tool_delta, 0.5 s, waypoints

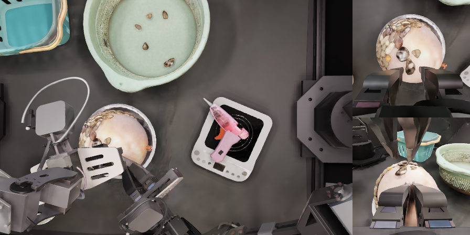R -153 550 -108, -66 21 72, 74 0 68, 2. L -190 508 -89, -1 99 14, 97 -3 25, 23. Camera 689, -8 100 -3, 100 8 0

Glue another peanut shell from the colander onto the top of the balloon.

R500500500500500500501 L500502489497499501499
